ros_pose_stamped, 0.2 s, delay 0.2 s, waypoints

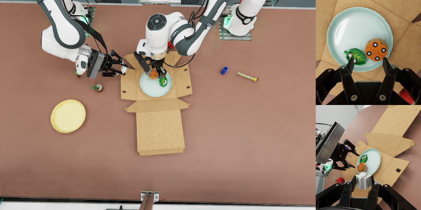R 388 -154 141, 1 79 -62, 61 -49 -62, 41. L 368 14 84, 1 -1 -100, -85 -53 0, 66. Camera 838 29 927, -32 -1 -95, -2 100 0
right_pose: {position: {x: 0.3877, y: -0.1539, z: 0.1413}, orientation: {x: -0.851, y: -0.291, z: -0.145, w: 0.413}}
right_gripper: {position: 0.0412}
left_pose: {position: {x: 0.3682, y: 0.0141, z: 0.0838}, orientation: {x: 0.874, y: -0.486, z: 0.007, w: 0.003}}
left_gripper: {position: 0.0663}

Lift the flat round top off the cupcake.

right_pose: {position: {x: 0.3874, y: -0.1542, z: 0.1414}, orientation: {x: -0.851, y: -0.290, z: -0.145, w: 0.414}}
right_gripper: {position: 0.0272}
left_pose: {position: {x: 0.3627, y: 0.0029, z: 0.0824}, orientation: {x: 0.783, y: -0.622, z: -0.003, w: 0.003}}
left_gripper: {position: 0.0669}
